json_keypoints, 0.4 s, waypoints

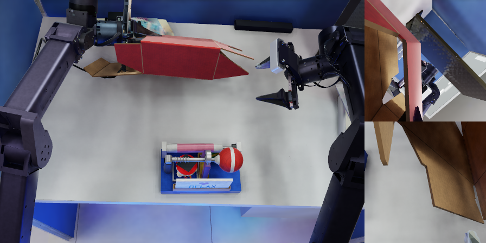R 457 -235 149, 7 81 -59, 100 -9 0, 87. L 556 26 189, 13 -97 -22, 73 -6 69, 2. Camera 6 4 868, 43 -5 -90, -1 -100 5
{"right": {"points": [448.2, -332.1, 219.1, 403.9, -230.5, 148.6, 510.2, -239.9, 149.1]}, "left": {"points": [540.0, 141.4, 216.1, 564.3, 25.0, 196.9, 548.0, 26.3, 181.5]}}

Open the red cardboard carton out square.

{"right": {"points": [461.4, -335.3, 214.4, 416.5, -231.0, 148.0, 523.7, -240.8, 147.5]}, "left": {"points": [539.2, 141.5, 218.0, 562.5, 25.0, 198.1, 548.0, 26.2, 184.3]}}
